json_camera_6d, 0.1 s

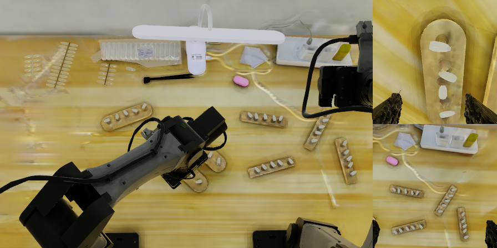R 289 -73 713, -1 -18 98, 100 -2 0, 94. L -12 106 934, -1 32 95, 75 -63 22, 56. Camera 967, 0 -30 -96
{"right": {"position": [0.289, -0.073, 0.713], "rotation": [-0.020, -0.984, -0.178, 1.000, -0.021, 0.001], "gripper": 0.094}, "left": {"position": [-0.012, 0.106, 0.934], "rotation": [-0.665, -0.710, 0.232, 0.747, -0.627, 0.219], "gripper": 0.056}}

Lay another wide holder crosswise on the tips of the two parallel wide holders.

{"right": {"position": [0.289, -0.073, 0.713], "rotation": [-0.020, -0.984, -0.178, 1.000, -0.021, 0.001], "gripper": 0.094}, "left": {"position": [-0.044, 0.097, 0.912], "rotation": [-0.473, -0.840, 0.267, 0.881, -0.449, 0.149], "gripper": 0.062}}
